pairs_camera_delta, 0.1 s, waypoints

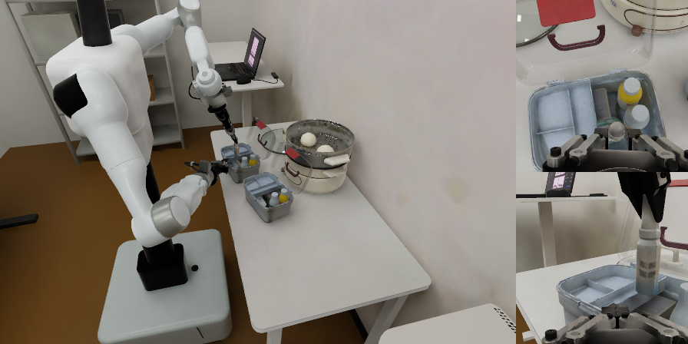R -137 -59 1299, 32 -39 86, 94 19 -27, 0. L -98 -138 1242, 33 69 65, 26 59 -76, 19. Camera 822, 0 -80 -59

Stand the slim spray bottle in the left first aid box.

R: position x=+2 y=+2 z=+1 rotation rx=-0.3 ry=-0.4 rz=-0.1 | L: position x=+0 y=+22 z=-21 rotation rx=-0.7 ry=-0.7 rz=-0.5 grip=-13
